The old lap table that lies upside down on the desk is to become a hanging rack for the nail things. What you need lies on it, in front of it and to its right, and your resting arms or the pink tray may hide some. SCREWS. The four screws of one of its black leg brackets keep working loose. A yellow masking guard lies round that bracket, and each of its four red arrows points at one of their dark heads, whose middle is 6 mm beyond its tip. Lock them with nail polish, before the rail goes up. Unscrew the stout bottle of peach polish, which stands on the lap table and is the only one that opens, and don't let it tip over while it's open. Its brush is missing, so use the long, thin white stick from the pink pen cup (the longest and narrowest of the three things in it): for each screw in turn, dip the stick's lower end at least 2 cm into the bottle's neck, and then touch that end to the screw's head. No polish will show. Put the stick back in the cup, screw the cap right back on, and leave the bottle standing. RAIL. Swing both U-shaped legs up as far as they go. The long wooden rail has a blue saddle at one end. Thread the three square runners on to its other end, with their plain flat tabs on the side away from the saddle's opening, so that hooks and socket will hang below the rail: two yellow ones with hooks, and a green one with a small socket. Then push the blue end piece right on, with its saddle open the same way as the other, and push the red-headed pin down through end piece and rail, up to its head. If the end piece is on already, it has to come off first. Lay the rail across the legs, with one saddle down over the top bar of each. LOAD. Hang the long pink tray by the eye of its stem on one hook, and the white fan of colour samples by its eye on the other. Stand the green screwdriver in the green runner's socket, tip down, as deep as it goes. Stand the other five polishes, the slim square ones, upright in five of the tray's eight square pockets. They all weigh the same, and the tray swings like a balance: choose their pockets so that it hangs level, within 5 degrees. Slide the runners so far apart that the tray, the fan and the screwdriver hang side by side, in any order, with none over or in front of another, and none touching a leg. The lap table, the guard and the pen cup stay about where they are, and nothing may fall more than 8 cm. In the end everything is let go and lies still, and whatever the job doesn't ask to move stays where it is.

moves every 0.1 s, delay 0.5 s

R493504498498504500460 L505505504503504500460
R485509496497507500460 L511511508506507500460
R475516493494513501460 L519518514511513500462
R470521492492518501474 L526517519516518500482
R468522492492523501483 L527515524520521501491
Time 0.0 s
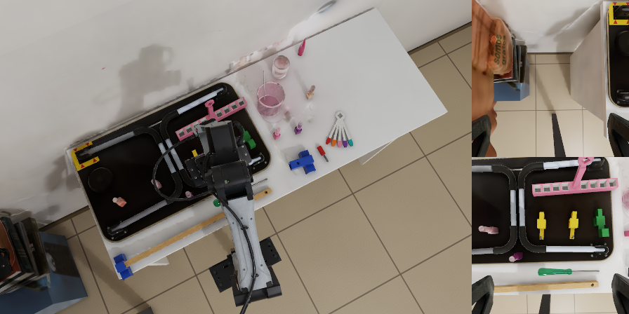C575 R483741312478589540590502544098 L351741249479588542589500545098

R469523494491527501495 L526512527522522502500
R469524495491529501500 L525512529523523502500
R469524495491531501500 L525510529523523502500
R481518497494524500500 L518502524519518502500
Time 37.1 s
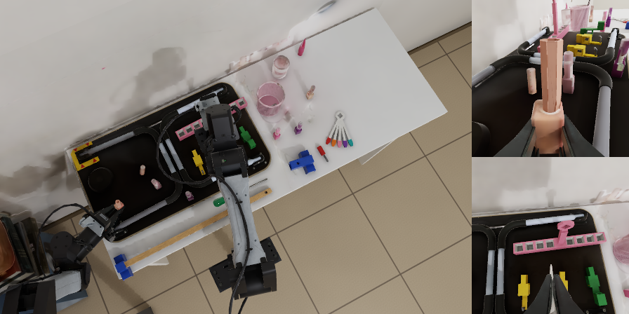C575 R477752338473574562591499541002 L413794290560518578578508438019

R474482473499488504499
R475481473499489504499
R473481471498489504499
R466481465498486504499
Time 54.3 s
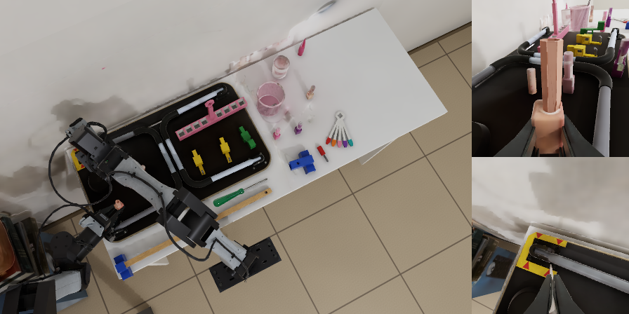C575 R388781331443572538566514573002 L413794290560518578578508438019

R501469499
R501460498
R505454494
R511454488501499502499
R524453472500496501499
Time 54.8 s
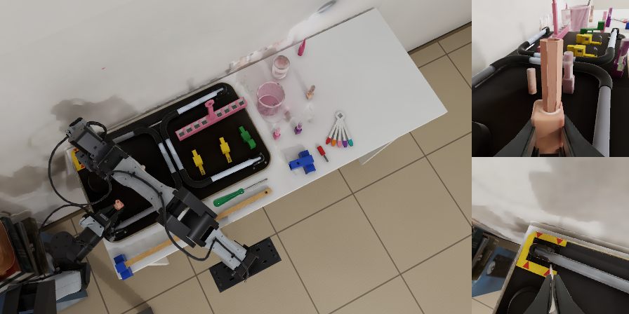C575 R388780331444574537567513573002 L413794290560518578578508438019

R533441459500494502499
R526440466502495505499
R523445466502494506499
R521460466501494504499
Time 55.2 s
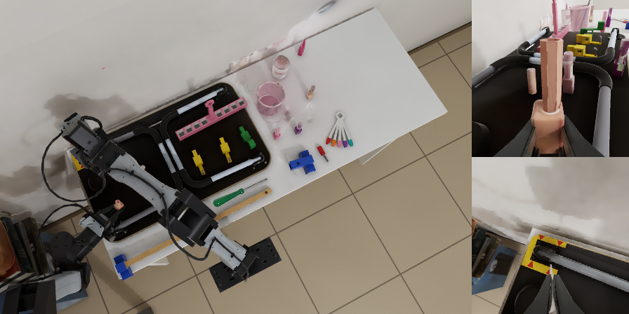C575 R389774331446576536567513573002 L413794290560518578578508438019

R525471460499493502499
R519472466500494502499
R518465464501494504499
R518462463501493505499
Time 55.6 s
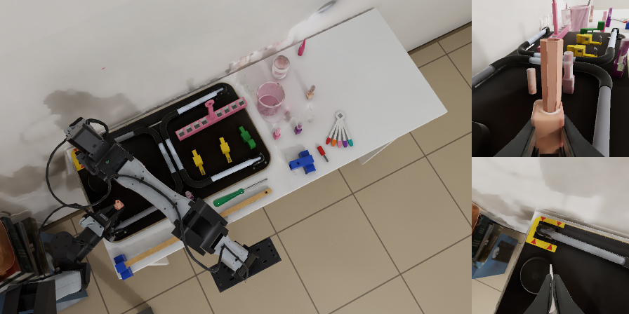C575 R398762323445576534565513575002 L413794290560518578578508438019

R521464461500493504499
R524463459500493504499
R525465458500493504499
R520472463500494503499
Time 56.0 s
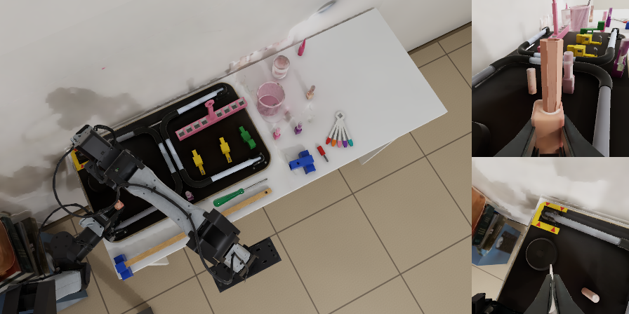C575 R405759314447579530562513577002 L413794290560518578578508438019

R519474466500495503499
R516476470500496503499
R515478472500497503499
R514478474500497504499
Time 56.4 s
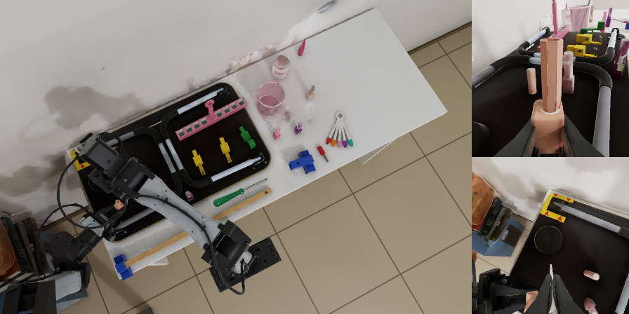C575 R412752306446580526559514579002 L413794290560518578578508438019

R513478477501498505499
R510481480501499505499
R506486483501499505499
R502491487501499505499
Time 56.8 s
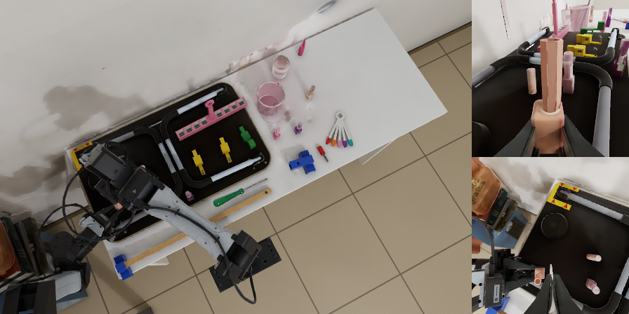C575 R417748299446581524557514581002 L413794290560518578578508438019

R501495490501499505499
R499494491502499506499
R497491492503499508499
R496485493503499509499
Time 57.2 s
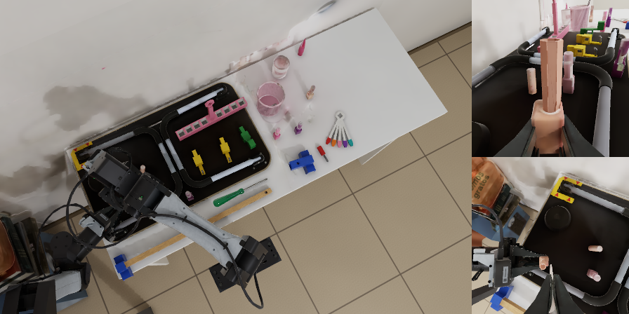C575 R419746295446581523555514582002 L413794290560518578578508438019

R495481494504499509499
R495479494504500509499
R495479494504500509499
R496479494503500509499
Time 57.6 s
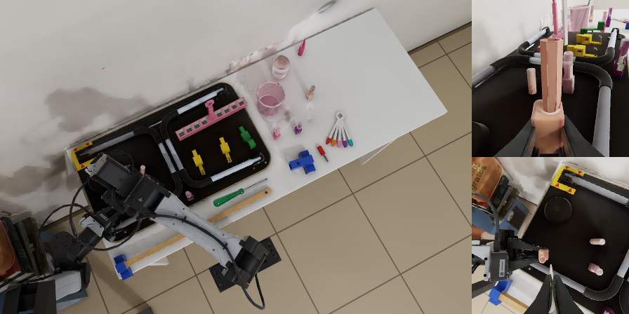C575 R421751294449584520556514582002 L413794290560518578578508438019

R497480495503500509499
R498482496503500508499
R498489497502500505499
R497497498
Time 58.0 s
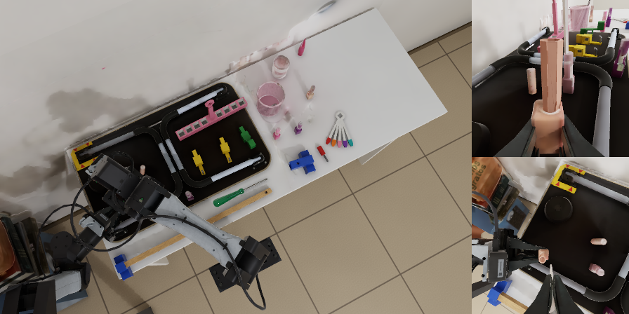C575 R420751294448583521555514582002 L413794290560518578578508438019

R498503500
R499504500
R500503501
R500503501
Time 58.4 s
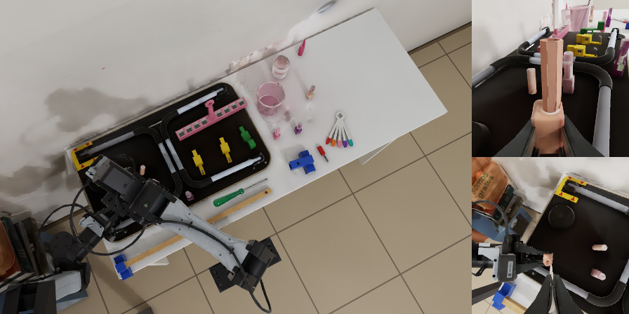C575 R420746293442578524554515583002 L413794290560518578578508438019

R500502501
R500502501
R500502501
R500502501
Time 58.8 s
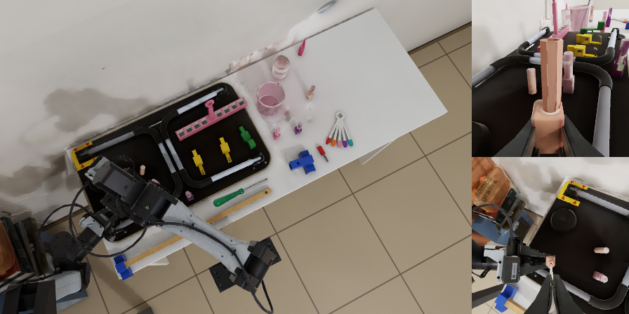C575 R419746292442578523554516583002 L413794290560518578578508438019

R500502501
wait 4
R500501499
R500503498
R500505499
R500506499
R499505499
R498503499
R498504499
R498504498 L500497501
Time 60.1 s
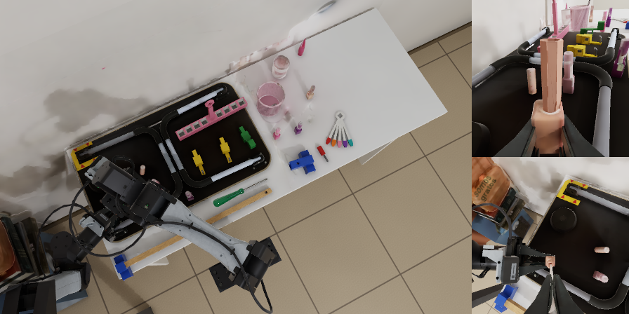C575 R419748292443579523554516582002 L413794290560518578578508438019

R498502498 L500495501
R499501497 L500495501
R500498498 L500498501
R500497498
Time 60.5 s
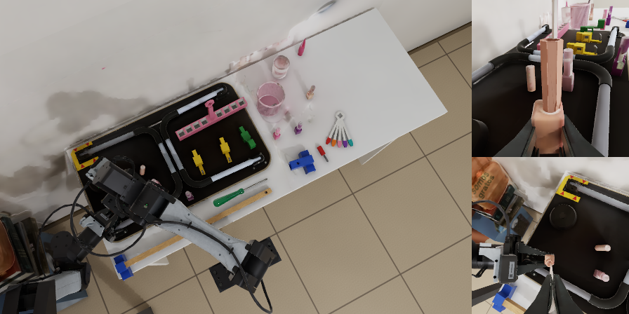C575 R419750293443579523554515582002 L412795289559520578578507438019

R500497498
R500497498
R500497498
R500496499
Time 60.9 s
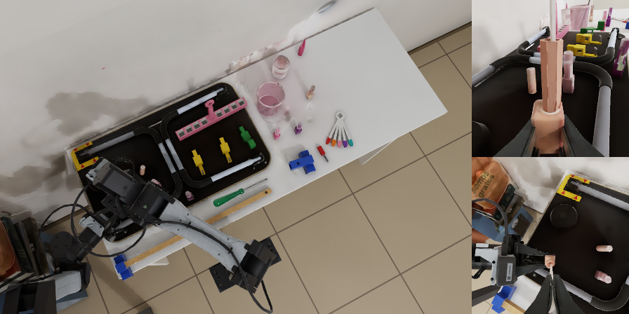C575 R419751292443579522554516583002 L413794290560518578578509438019

R501495500
R501496501
R501498501
hold
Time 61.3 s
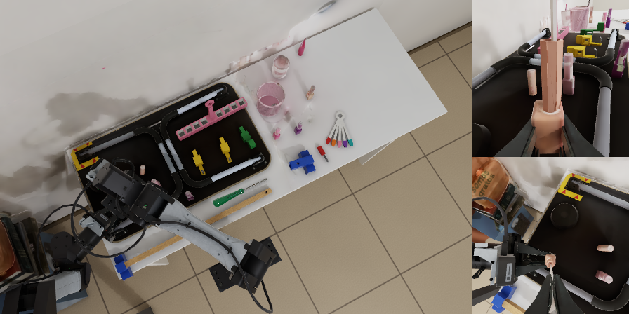C575 R418751292443579522554516583002 L413794290560518578578509438019

hold
hold
R499505500
R499508500
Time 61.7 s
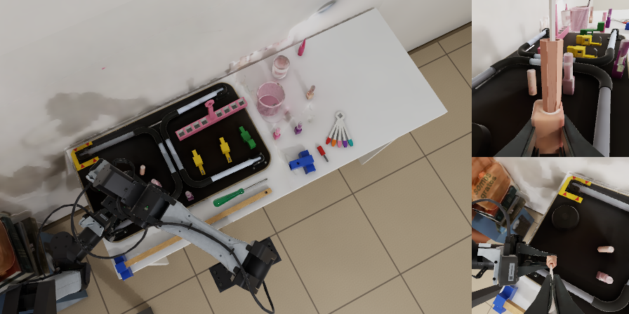C575 R419750291442578523554516583002 L413794290560518578578509438019

R498510499
R498508499
R497506499
R497506499
R498504499
R498501499
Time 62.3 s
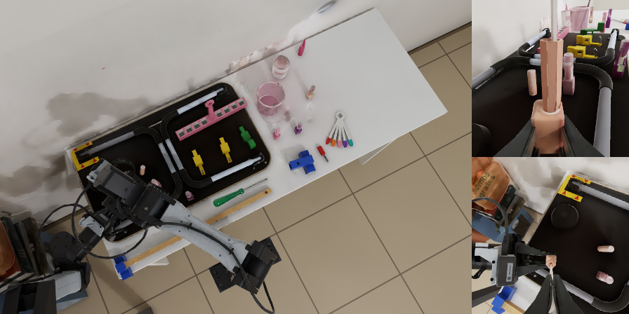C575 R419753292443579522554516583002 L413794290560518578578509438019

R499498499
R499497498
R499498498
R499498498
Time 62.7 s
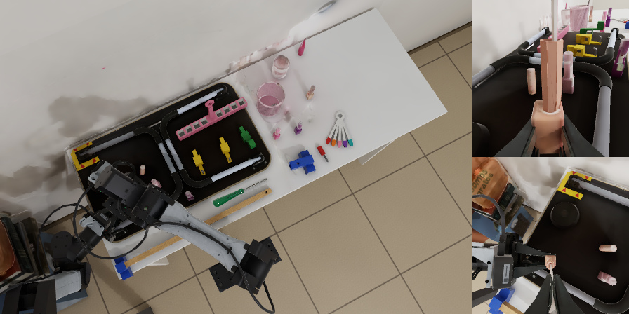C575 R418756291443579522554516583002 L413794290560518578578508438019

hold
hold
hold
hold
R502489502
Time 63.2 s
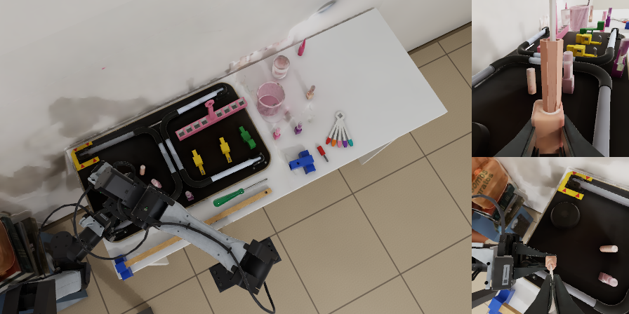C575 R418755291442578523554516583002 L413794290560518578578508438019

R504479503
R506469505
R508467505
R498479511498500498499
R488493515497500496499
R477511521496500495499
R471520524497500494499
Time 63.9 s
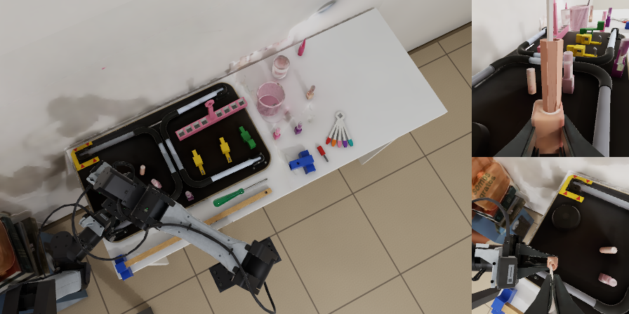C575 R418749291441577524554515583002 L413794290560518578578508438019

R468519526498501496499
R466516528
R466516530501502500499
R465517532502503502499
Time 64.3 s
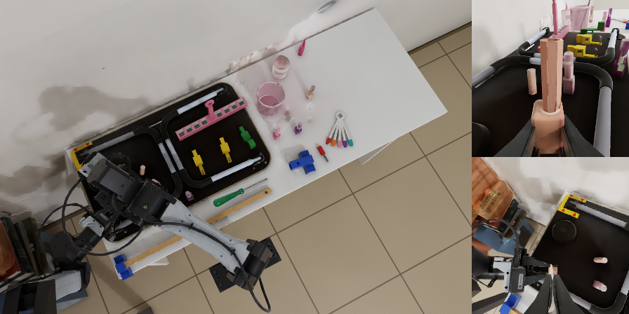C575 R413742296440576526555516582002 L413794290560518578578508438019

R475514526502503501499
R474514527502503502499
R472514530503504502499
R466517534503504503499
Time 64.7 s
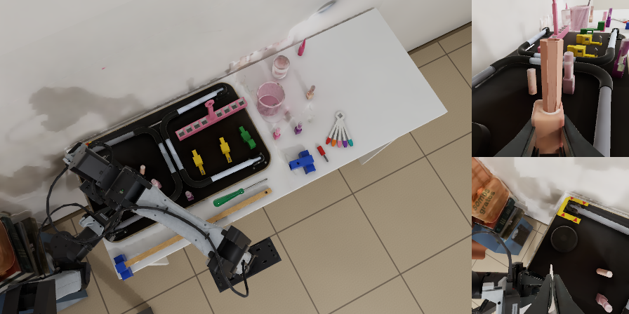C575 R403747303442578525556516582002 L413794290560518578578508438019

R475517528502504502499
R476519528502504501499
R475517530502504501499
R472516532503504502499
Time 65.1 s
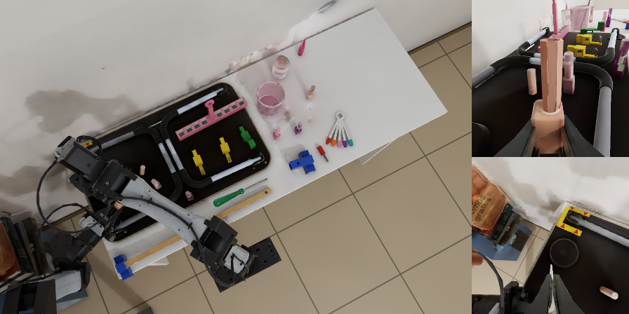C575 R396751307441577527556515581002 L413794290560518578578508438019

R470523534502505501499
R473526533502505501499
R479520528502504501499
R488520523501504501499
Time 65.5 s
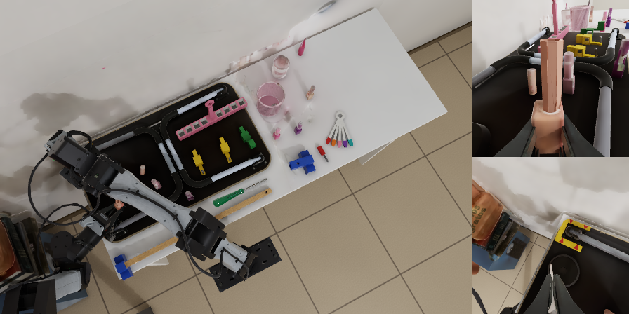C575 R388755313441575530558514580002 L413794290560518578578508438019

R494520520501504501499
R500519517501503501499
R506525513501503499499
R508527510
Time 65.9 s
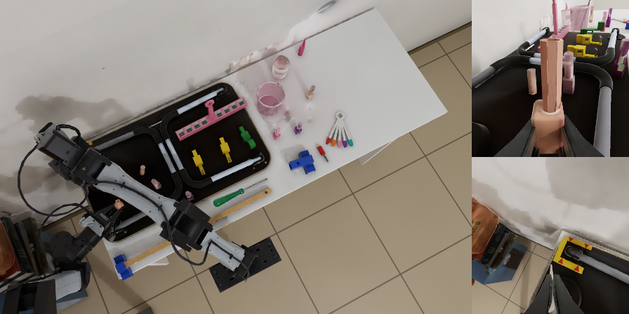C575 R378762321441573533560513579002 L413794290560518578578508438019

R505516510
R502502510503502503499
R501495511503502505499
R502497510502501504499
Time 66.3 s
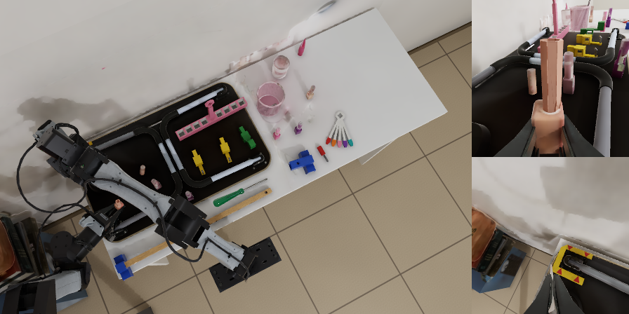C575 R378767323441573534561513578002 L413794290560518578578508438019

R502498509502501503499
R503499509502501502499
R503500508
R503497508
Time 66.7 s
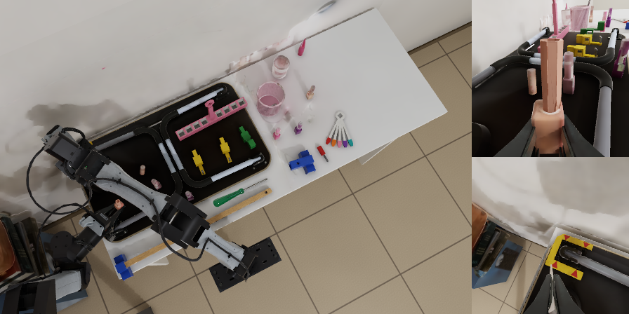C575 R378774323443575534562512578002 L413794290560518578578508438019

R503495508
R504494508
R504495508
R504495507
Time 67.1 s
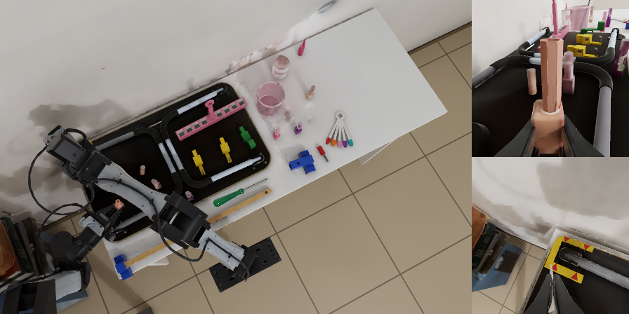C575 R378776323442574534562512578002 L413794290560518578578508438019

R505495507
R504496506
R503496504
R501497502
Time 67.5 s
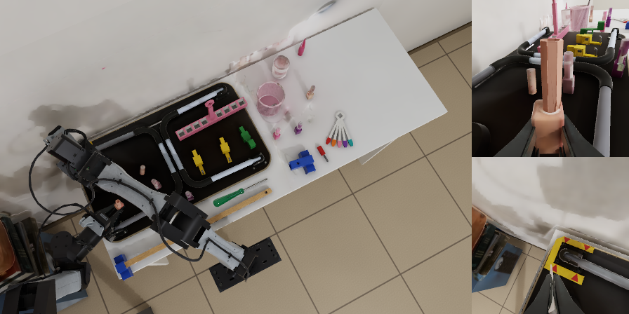C575 R378776323442573534561512578002 L413794290560518578578508438019

hold
hold
hold
R499504500
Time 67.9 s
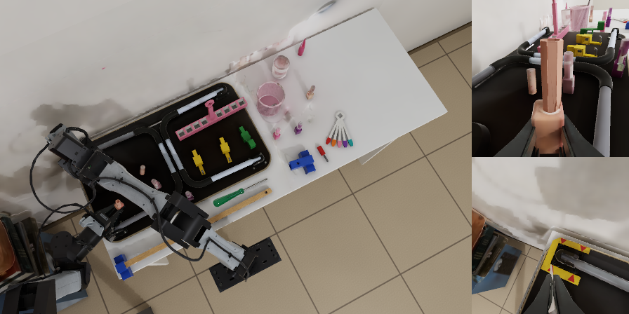C575 R379775325442573536563512577002 L413794290560518578578508438019

R499509501
R498513503
R498514503
R497511503
R498512502
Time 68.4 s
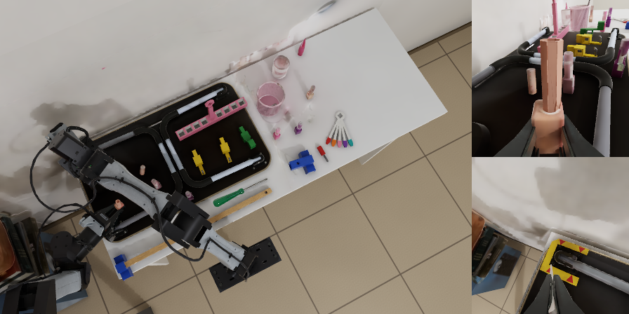C575 R379775325441573536562512577002 L413794290560518578578508438019

R498513502
R499514501
R499514501
R499515501
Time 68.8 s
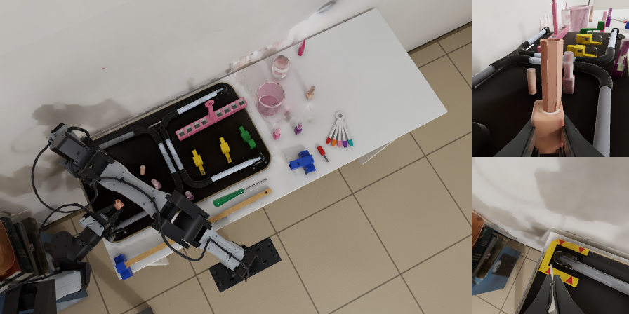C575 R379776326441572536562512577002 L413794290560518578578508438019

R499515500
R499514501
R499515501
R499515501
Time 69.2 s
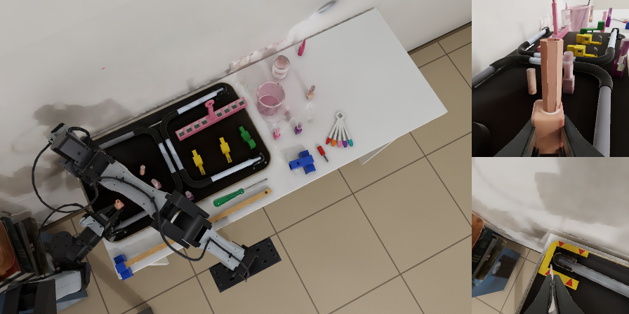C575 R379777326441572537562512577002 L413794290560518578578508438019

R499516500
R499515500
R499514500
R499512500
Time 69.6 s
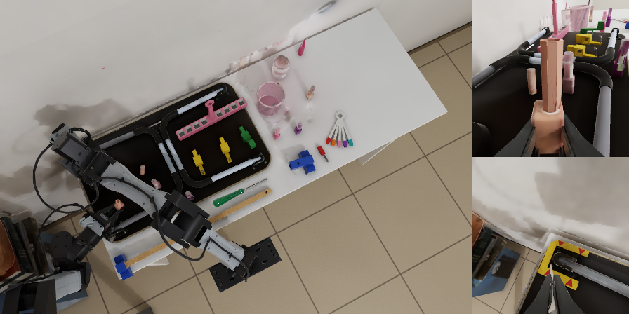C575 R379778326440571537562512578002 L413794290560518578578508438019

R499512500
R499513500
R499512500
R499512500
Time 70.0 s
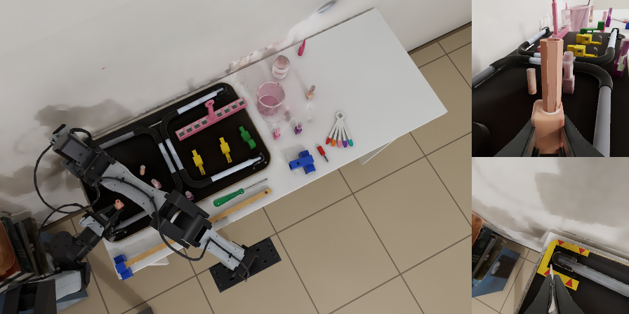C575 R379779326440571537562512578002 L413794290560518578578508438019

R500512500
R500511500
R500507500
R500503500
R501502500
R501502500
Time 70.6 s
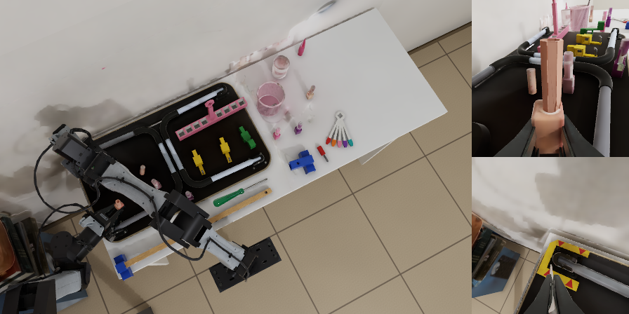C575 R378780326441572537562512577002 L413794290560518578578508438019

R501502500
R501502500
hold
R501502500
R501502500
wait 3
R500491500
R500480500
R500469500
R501459499
R506455495
R513457490
R527458479498498500499
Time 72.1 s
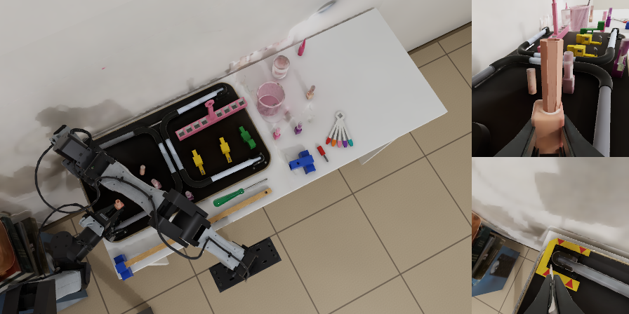C575 R378780326442573536562512577002 L413794290560518578578508438019

R538447469499497501499
R542439465500496503499
R540439465501495504499
R534450467500495504499
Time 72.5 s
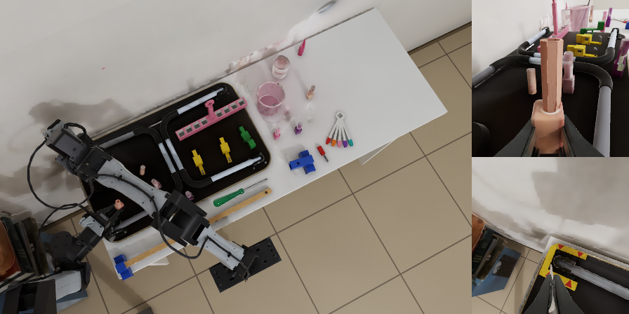C575 R379774326443574535563512577002 L413794290560518578578508438019

R534464467499495501499
R535470466498495500499
R533470467498495501499
R533465466498495502499
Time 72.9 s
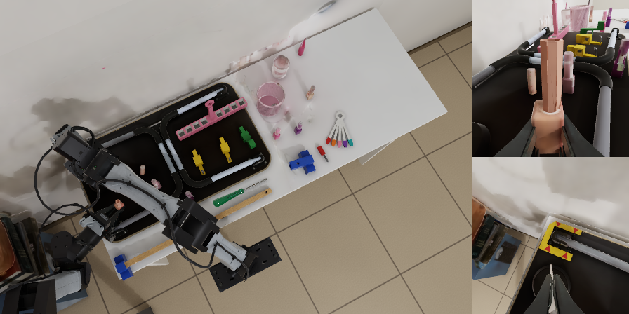C575 R390764318444576533562512578002 L413794290560518578578508438019

R534463465499495502499
R528468470499496502499
R529471469499496502499
R529473470499496501499
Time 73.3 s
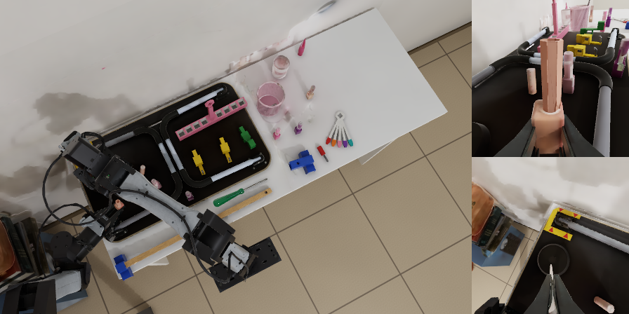C575 R400759311445578529559513579002 L413794290560518578578508438019

R524478474499496501499
R523476475500496502499
R521477476500497503499
R520480477500497502499
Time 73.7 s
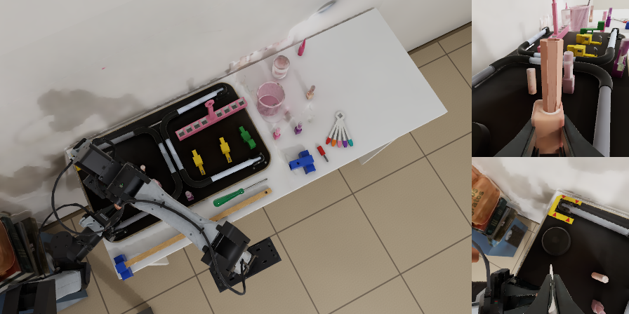C575 R409752303444579526558514580002 L413794290560518578578508438019

R517478478501497503499
R515480479501497503499
R512482481501497503499
R508487484501497503499
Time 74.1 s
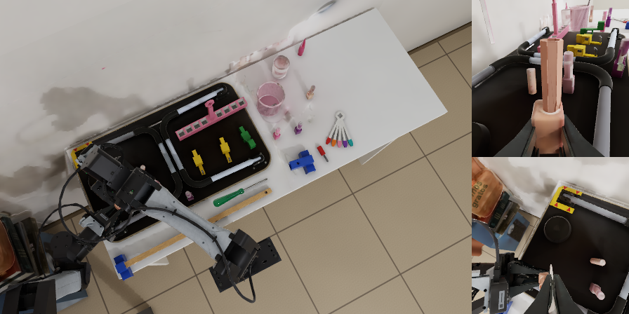C575 R414749299445580524557515581002 L413794290560518578578508438019

R505491486501497503499
R503495487501497503499
R501494488501497504499
R499491489502497506499
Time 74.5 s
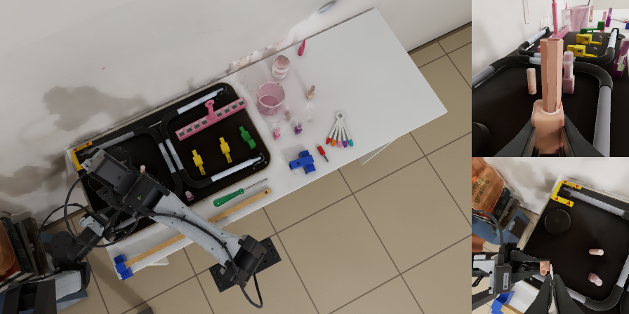C575 R419746296445580524557515581002 L413794290560518578578508438019

R497486490503497507499
R497482490503497508499
R497479491504497508499
R498479491503498507499
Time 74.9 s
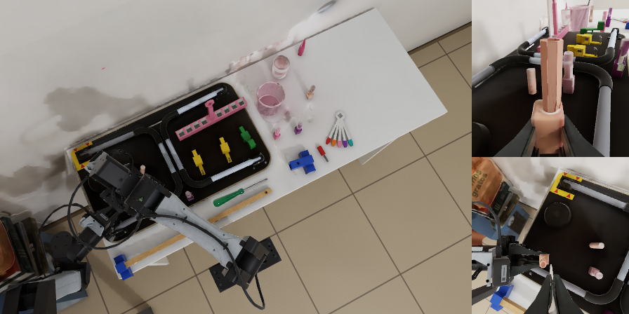C575 R420751295448583522557515581002 L413794290560518578578508438019

R498480491503498507499
R498481491503498506499
R499482493503498506499
R500489496501499504499
